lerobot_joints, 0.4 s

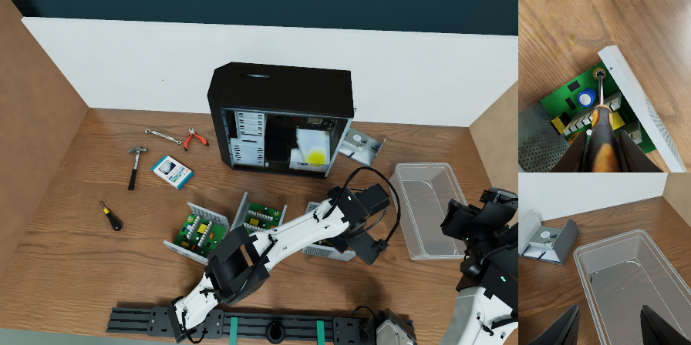R joints -41 55 52 -28 -23 -11, 274 -408 286, 85 -23 -47, -28 -96 -5, 39. L joints -60 125 113 -65 8 71, 227 -172 136, 1 -26 -96, -76 63 -18, 19. Camera 6 48 870, 50 3 -87, 6 -100 0
{"right_j1.pos": -41.2, "right_j2.pos": 54.6, "right_j3.pos": 51.8, "right_j4.pos": -28.3, "right_j5.pos": -23.3, "right_j6.pos": -10.7, "right_grip.pos": 42, "left_j1.pos": -59.9, "left_j2.pos": 124.5, "left_j3.pos": 113.2, "left_j4.pos": -65.1, "left_j5.pos": 8.1, "left_j6.pos": 71.0, "left_grip.pos": 21}

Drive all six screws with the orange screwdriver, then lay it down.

{"right_j1.pos": -41.2, "right_j2.pos": 54.6, "right_j3.pos": 51.8, "right_j4.pos": -28.3, "right_j5.pos": -23.3, "right_j6.pos": -10.7, "right_grip.pos": 43, "left_j1.pos": -59.4, "left_j2.pos": 123.7, "left_j3.pos": 119.8, "left_j4.pos": -70.9, "left_j5.pos": 7.1, "left_j6.pos": 75.7, "left_grip.pos": 0}
